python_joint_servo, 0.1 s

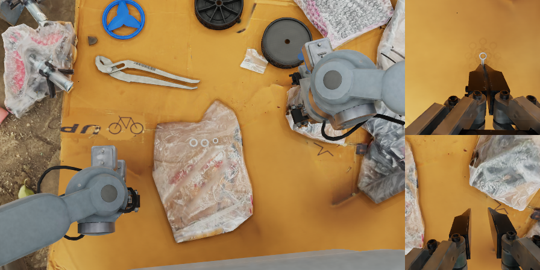R joints 0 40 -79 106 129 -26 54, 309 -195 133, 0 0 -100, 16 -99 0, 19. L joints 42 -40 52 -103 -106 21 -56, 192 187 31, 0 0 -100, -6 -100 0, 2. Camera 120 28 1193, 17 -2 -99, -10 -99 0
right.servo_j([-0.002, 0.697, -1.381, 1.842, 2.249, -0.453, 0.940])
right.gripper.move(0.019)
left.servo_j([0.741, -0.695, 0.914, -1.792, -1.858, 0.362, -0.975])
left.gripper.move(0.002)

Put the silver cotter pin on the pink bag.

left.servo_j([0.741, -0.694, 0.914, -1.793, -1.858, 0.362, -0.975])
left.gripper.move(0.000)
